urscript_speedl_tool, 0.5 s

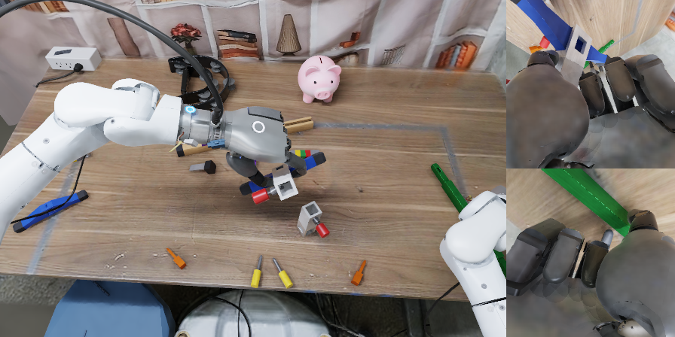R 529 761 344, 0 100 0, -96 1 -29, 31, tips -38 -145 234, -37 -184 234, -9 -140 134, 11 -142 126, 27 -153 114. L 54 548 327, 32 95 5, 91 -32 27, 31, tips -40 149 227, -40 189 228, -13 148 138, 9 151 137, 24 157 119. Camera 786, 0 85 53, 100 0 0

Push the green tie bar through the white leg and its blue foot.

speedl(in_tool([-0.001, -0.001, 0.021, 0.00, -0.01, -0.01]), a=5) # right
rq_move(206) # right
set_thumb([0.005, -0.010, -0.003]) # right
set_index([0.003, 0.010, -0.003]) # right
set_middle([0.000, 0.000, 0.000]) # right
set_ring([0.000, 0.000, 0.000]) # right
set_little([0.000, 0.000, 0.000]) # right
speedl(in_tool([0.000, 0.000, 0.000, 0.00, 0.00, 0.00]), a=5) # left
rq_move(255) # left
set_thumb([0.000, 0.000, 0.000]) # left
set_index([0.000, 0.000, 0.000]) # left
set_middle([0.000, 0.000, 0.000]) # left
set_ring([0.000, 0.000, 0.000]) # left
set_little([0.000, 0.000, 0.000]) # left
